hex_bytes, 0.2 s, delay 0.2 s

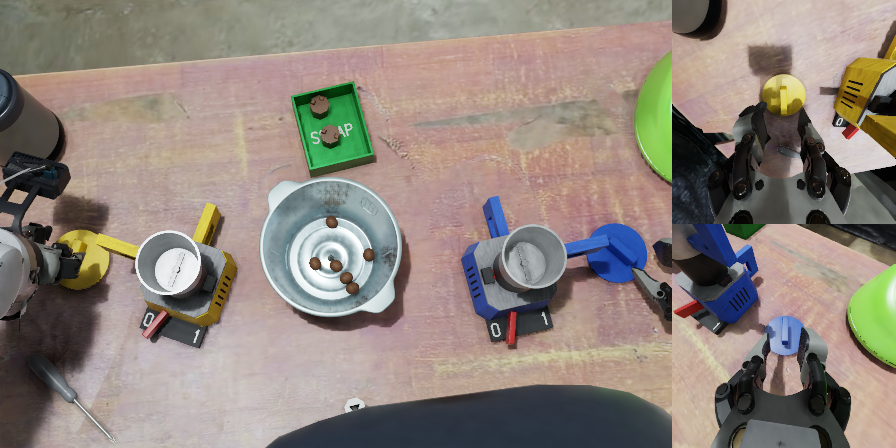R 403 1019 177, -65 45 61, 69 0 72, 39. L -350 1004 183, 6 97 25, 97 1 -25, 39. Camera 1082, 0 98 22, 100 0 0

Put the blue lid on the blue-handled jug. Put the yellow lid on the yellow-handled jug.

7F97F980B800800800AFA800800800800800800AE6
